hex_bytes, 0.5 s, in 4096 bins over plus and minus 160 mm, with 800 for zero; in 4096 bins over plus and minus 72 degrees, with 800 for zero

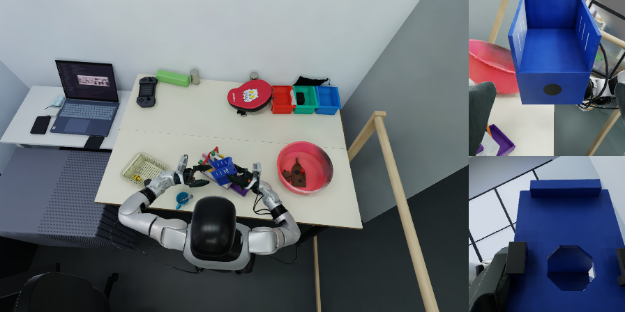R -5 854 390, -82 -50 27, 3 43 90, 60. L -86 876 382, 98 -18 5, -3 -43 -90, 81. Camera 1083, 2 88 47, 100 -2 0

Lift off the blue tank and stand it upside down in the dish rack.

8008008007FF7FC7FD7187FD8038B27FE8037FC002
